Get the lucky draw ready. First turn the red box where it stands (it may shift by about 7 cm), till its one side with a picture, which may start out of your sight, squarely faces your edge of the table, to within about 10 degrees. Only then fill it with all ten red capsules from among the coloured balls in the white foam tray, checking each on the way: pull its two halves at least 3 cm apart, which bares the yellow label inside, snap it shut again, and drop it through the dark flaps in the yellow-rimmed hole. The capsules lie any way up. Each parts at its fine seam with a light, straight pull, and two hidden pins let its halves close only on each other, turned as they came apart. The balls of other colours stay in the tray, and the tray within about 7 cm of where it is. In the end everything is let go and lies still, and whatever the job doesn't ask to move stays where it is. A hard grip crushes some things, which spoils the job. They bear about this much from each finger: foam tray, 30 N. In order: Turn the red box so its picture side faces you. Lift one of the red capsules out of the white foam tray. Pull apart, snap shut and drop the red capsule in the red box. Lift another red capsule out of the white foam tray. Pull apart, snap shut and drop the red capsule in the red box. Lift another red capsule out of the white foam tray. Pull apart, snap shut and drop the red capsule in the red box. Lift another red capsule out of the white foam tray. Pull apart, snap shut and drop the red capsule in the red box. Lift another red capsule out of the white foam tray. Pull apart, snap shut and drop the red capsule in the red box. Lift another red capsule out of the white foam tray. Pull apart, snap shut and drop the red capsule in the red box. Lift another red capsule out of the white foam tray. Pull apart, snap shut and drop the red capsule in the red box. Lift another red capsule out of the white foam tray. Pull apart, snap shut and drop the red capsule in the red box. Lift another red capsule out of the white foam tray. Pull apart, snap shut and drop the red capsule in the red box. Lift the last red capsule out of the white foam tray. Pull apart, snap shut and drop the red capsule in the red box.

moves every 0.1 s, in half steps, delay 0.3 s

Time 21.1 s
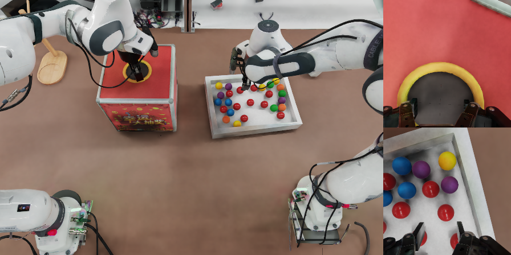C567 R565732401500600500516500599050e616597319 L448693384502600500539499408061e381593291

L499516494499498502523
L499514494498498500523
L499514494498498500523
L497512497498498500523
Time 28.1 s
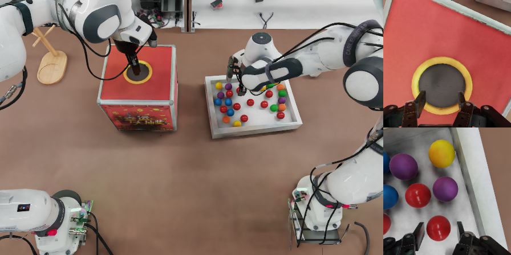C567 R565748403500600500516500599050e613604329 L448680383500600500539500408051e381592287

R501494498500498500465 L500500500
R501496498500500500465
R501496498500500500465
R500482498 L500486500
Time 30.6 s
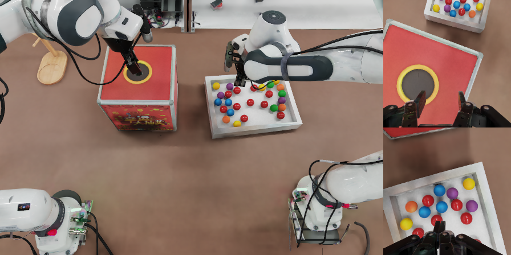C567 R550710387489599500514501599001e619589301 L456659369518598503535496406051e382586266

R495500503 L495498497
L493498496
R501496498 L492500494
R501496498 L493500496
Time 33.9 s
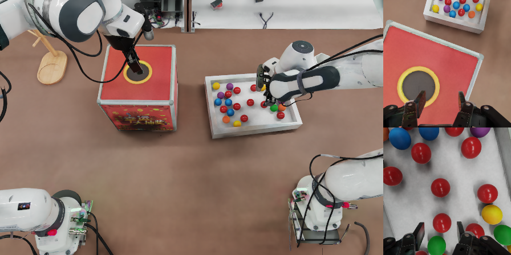C567 R591738383497600499515502599050e624590306 L457659370518598501535495406051e382586268

R496498499
R496498499
R496498499
hold
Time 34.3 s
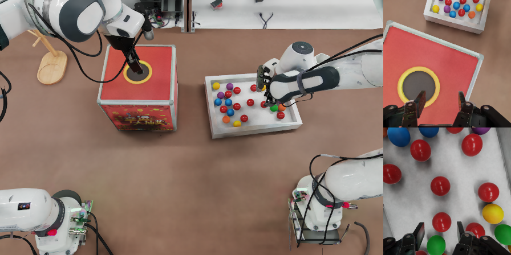C567 R591738383498600499515502599050e624590307 L457659370518598501535495406051e382586268

hold
hold
hold
hold
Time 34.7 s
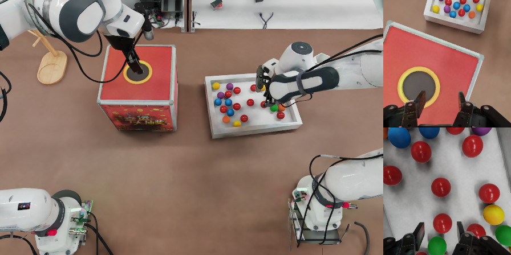C567 R591738383498600499515502599050e624590307 L457659370518598502535495406051e382586268

Le500500500
Le500500500
Le500500500
Le500500500
hold
hold
hold
hold
Re500500500
R500500500e500500500
Re500500500
Re500500500
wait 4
R504506499
R508510498501500498500
R514522498
R517536496501500496500
R513548495
R508556492
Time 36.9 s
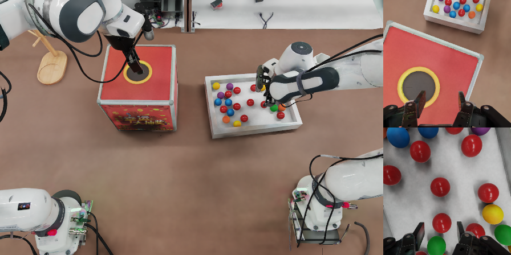C567 R591738383498600499516501599050e624590307 L457659370518598502535495406051e382586268

R502552491
R500544492
R499532494
R499520496
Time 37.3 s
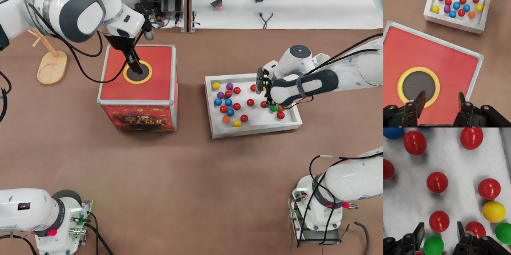C567 R593742384500600501516499599050e624591310 L457659370518598502535495406051e382586268

R500514498
R500512498
R500510498
R500512498
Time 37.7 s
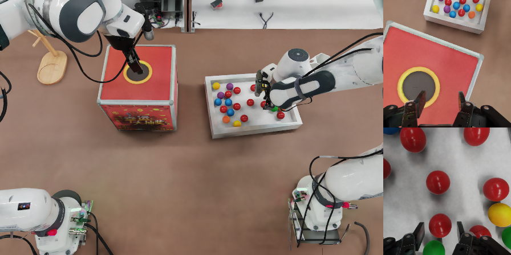C567 R593746383500600500516500599050e624592313 L457659370518598502534495406051e382586268

R500510498
R500510498
R500506498
hold
hold
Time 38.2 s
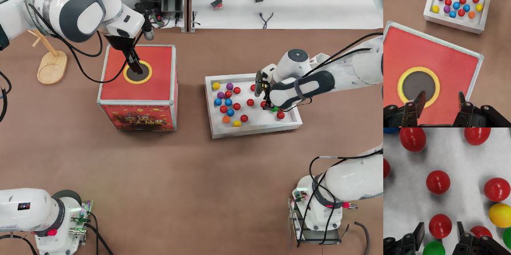C567 R593746383500600500516500599050e624592313 L457659370518598502534495406051e382586268

hold
hold
hold
R500498502500500500460
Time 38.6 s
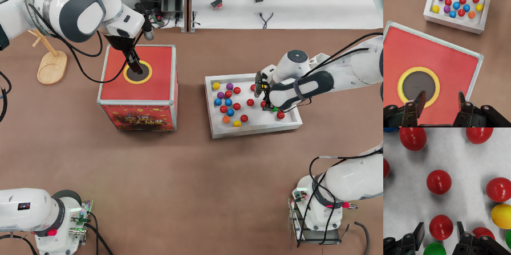C567 R593747383500600499516501599050e624593314 L457659370518598502534495406051e382586268

R500498502500500500460
R500498502500500500460
R500498502500500500465 L498498500
R500498500500500500465
R500498500500500500465
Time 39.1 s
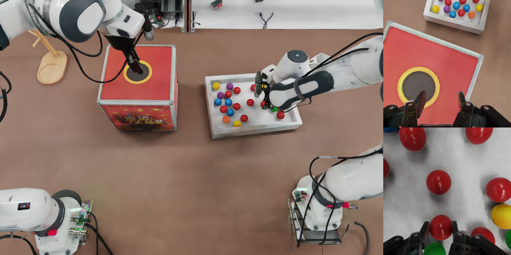C567 R593747383500600500516500599035e624593314 L457659370518598502534495406051e382586268

R500482500 L498500500
R500466500
R497428497 L500498498
R495392489 L501498496
R470362472500498508490 L504492484501502496500
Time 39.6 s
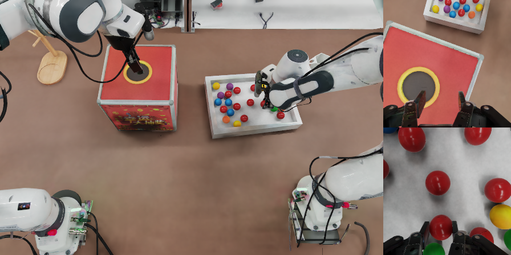C567 R593747383500600500516500599035e624592313 L457659370518598502534495406051e382586268

R447346454500494516490 L509484471504502491500
R416346430501490527490 L512474451504504484500
R399356412502488531490 L511468437508504482500
R390366400503486534490 L507464430509504479500
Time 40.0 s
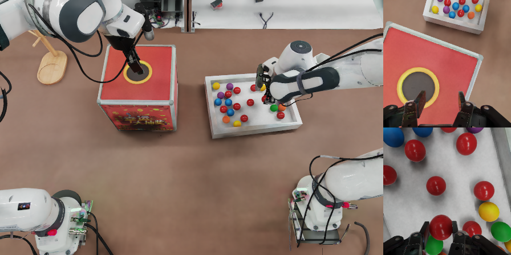C567 R591735385498600500517500598035e624589305 L458659370519598501534495406051e382586267

R387374397503486536490 L504462427509504479500
R389376398503484536490 L504464425509504479500
R390378402503486536490 L507464424509504479500
R389378404502486539490 L512466425509504477500
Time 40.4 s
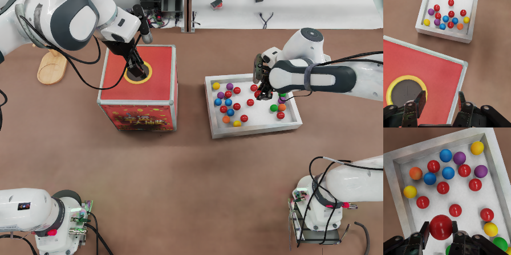C567 R574714376483599500514502599035e626585285 L462654362530596502530493405051e383586257

R390378406502486539490 L514466424509506477500
R388378409502486539490 L515474428510506473500
R387376411502486541490 L514480433509506471500
R383374414502486541490 L511490437511508468500
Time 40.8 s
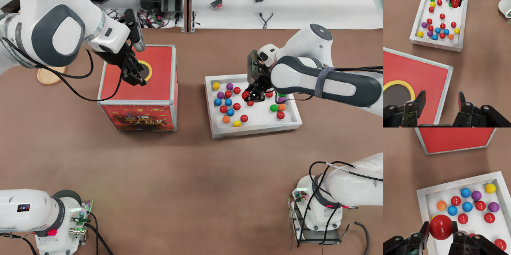C567 R554695364466594500509503600035e631585269 L464649352540592505527494404051e382587243

R382370417502484541490 L509496440510508466500
R380370417502484541490 L510500442510510465500
R378370418502484541490 L510500442510510465500
R378372419503486543490 L510500442510510465500
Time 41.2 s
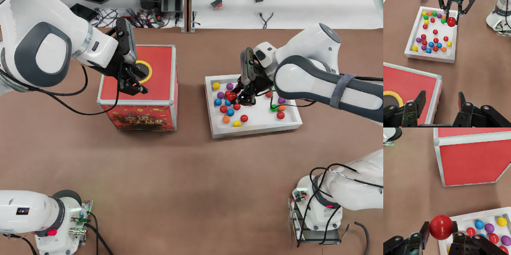C567 R536678352449586499504503600035e638587260 L467646343553585508522495403051e379589231

R377372422505486542490 L511498439510510465500
R378378428506488540490 L516500440508510465500
R381380431505488538490 L520502441508510465500
R401402445506490532490 L543518452505508472500
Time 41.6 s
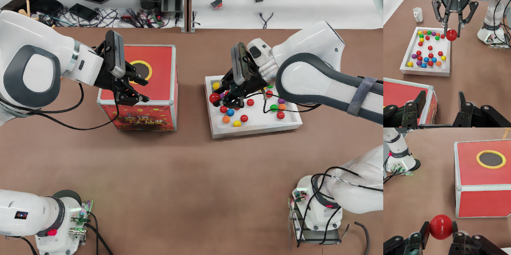C567 R517659339433574495497504600035e642588258 L468647337567573509516498401051e374592223

R420424461504492526490 L564534461505508478500
R448458482502496518490 L597558475500506485500
R467482498503496512490 L625578489498504492500
R477496506502498508490 L643592501495504497500
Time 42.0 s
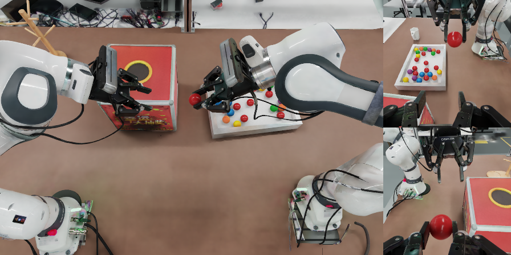C567 R502642328422562492492502600035e644588258 L472648331579561510512501401051e369593219

R481500507501498506490 L651596509494506500500
R481498507501498506490 L635574513491506498500
R483496506503498505490 L617554514491506496500
R485498506 L585528509490504494500
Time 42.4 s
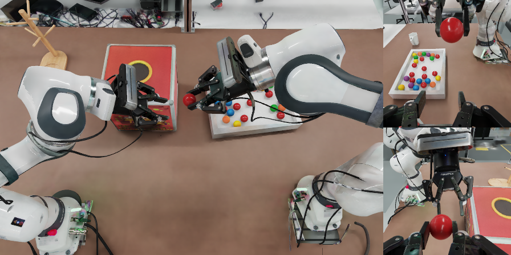C567 R499639326420559492491501600035e644588258 L483657329581558513513504401051e370591223

R488500503 L559510504492504494500
R494500501 L541498498495504495500
L532492494497502495500
R503498503 L529492491497502497500
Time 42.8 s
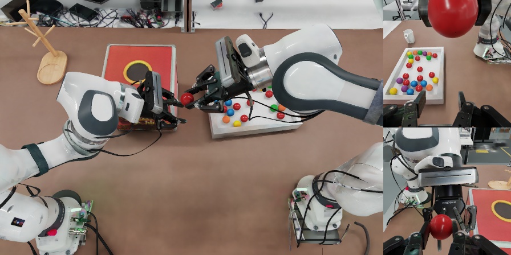C567 R497638327419558492490500599035e643587260 L497668331580559510511502401051e378587240

R505498503 L527492491497502497500
R505500503 L525496492
R504500501 L517500496
L511502501
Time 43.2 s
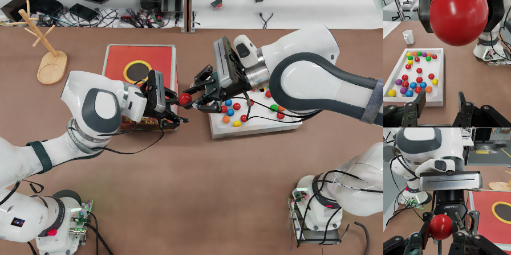C567 R496638327419557492490500599035e642587260 L499668331581558510511502401051e378586243

R503500497 L505504503
R503498497
R503498497
R503498497 L496496501
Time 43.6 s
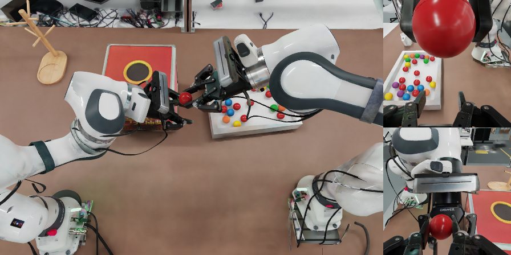C567 R496639327419558492490500599035e642587260 L501668330581557509510501400051e379586244

R503498497 L496496499
R503498497 L496496499
R503498497 L497498497
R503498497 L497498497
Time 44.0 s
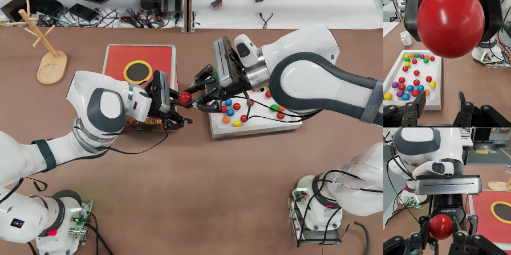C567 R496639327419558492490500599035e642587260 L502668330581557508510500401051e379586245

R503498497 L497498497
R503498497 L498498499
R503498497 L496498499
L496498499
L496498499
R504502499 L497498497
R502504500 L497498497
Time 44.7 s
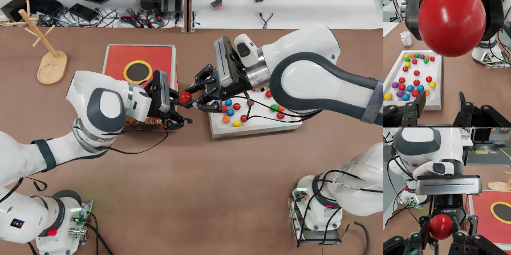C567 R496638327419557492490499599035e642587260 L502668331582557508510500401051e379586245

R502504501 L497498497
R502504500 L497498497
R502504500 L497500497
L497500497
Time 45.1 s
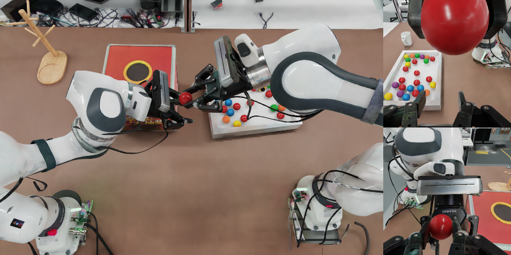C567 R496638327419557492490499599035e642587260 L502668331582557508510500401051e379586245

L497502497
L497504497
L497504497
L498504499
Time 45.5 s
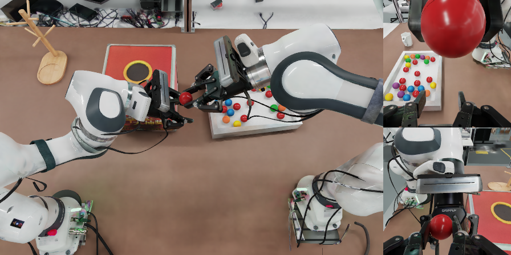C567 R496638327419557492490499599035e642587260 L502667331582557509510501401051e379586245

L500502498
hold
hold
hold
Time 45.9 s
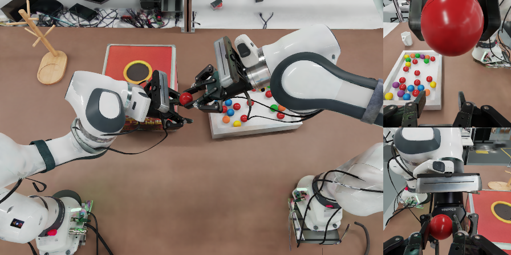C567 R496639327419558492490500599035e642587260 L501668330581557509510500401051e379586245

R500498500488504501490 L493490498500502494500
R500498500476506502490 L485482498503502489500
R500500498448514505490 L462460497509502477500
R500500502425520507490 L444442498514504467500
R500500506407524509490 L430426493518504458500
R496504509397528508490 L425418488522504455500
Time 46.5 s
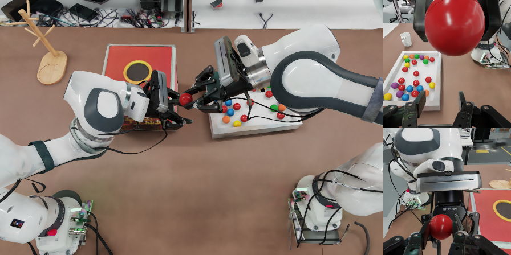C567 R496638326418556489492506599035e642587260 L501667330583555508510500401051e378586243

R492508510390528507490 L432412484523504453500
R488512509388528508490 L441412480523502453500
R485512508390526507490 L460414481523502453500
R485514506392526507490 L475418482523502453500
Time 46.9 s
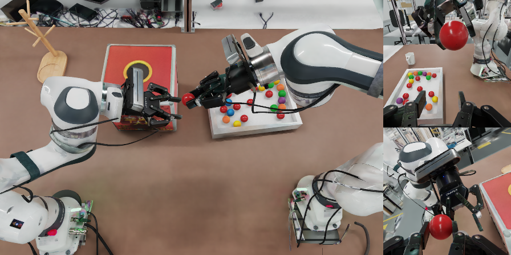C567 R498637325413543477502550587035e642587262 L492657330592537509508504400051e372588234

R484514504408520503490 L499434488521502460500
R486514503422516501490 L517448496516500467500
R486512503447510501490 L534468506513498478500
R486512503465506501490 L544482511509498487500
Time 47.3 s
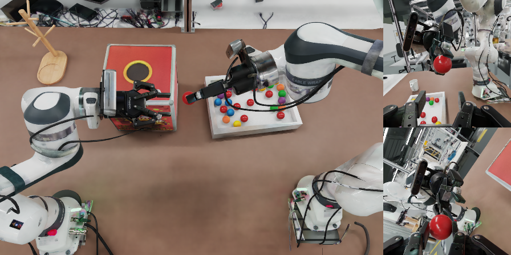C567 R498636326407523472508588547035e642586265 L486644326599513509508512401051e366591226

R486512503481502499490 L550498516505498495500
R486512503487500497490 L557504523
R486512503491500496490 L554508527
R486512503493500498490 L549512531
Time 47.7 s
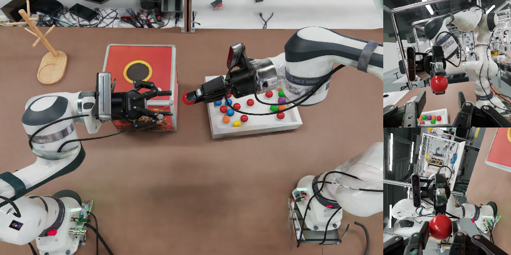C567 R498637326405514472508597523035e642586267 L489637324600501508508516402051e365591225

R487512505 L537516534502494501500
R487510507 L529516534502494501500
R490506509 L525516533502492501500
R492500508 L522514529503492503500
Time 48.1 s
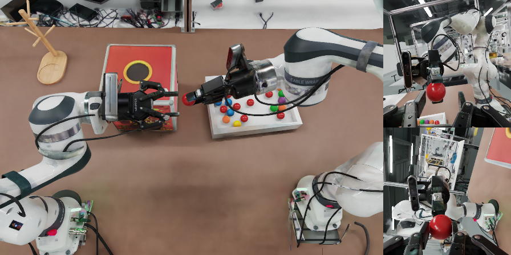C567 R498637325405514472508598519035e642586267 L493636323600499507507516401051e367590227

R493496506 L520514530503494503500
R497494503 L520512528503494503500
L519512526
L516512521
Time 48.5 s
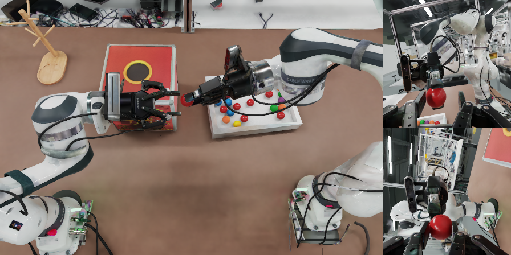C567 R496639326405514471509598518035e641585269 L494637323600499507507516402051e367590229

L510510514
L502504508
R503502497
R503502497 L494496500
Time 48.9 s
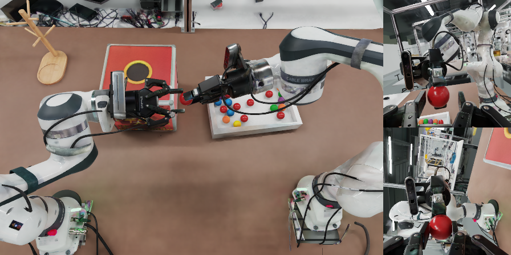C567 R496638327405514472509598518035e640585270 L497638326600500509509517402051e369589231

R503502497 L493496498
R503502497 L493496498
R503502497 L493496498
R503502497 L493496496
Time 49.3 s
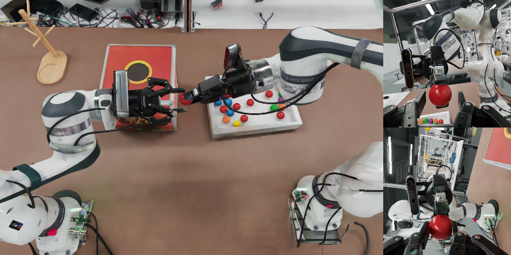C567 R496638327405514472509598518035e640585270 L497639327600500509509517402051e370588233

R503502497 L493496496
R503502497 L495496495
R503502497 L494496493
L494498493
L494500493
L495502495
L497502497
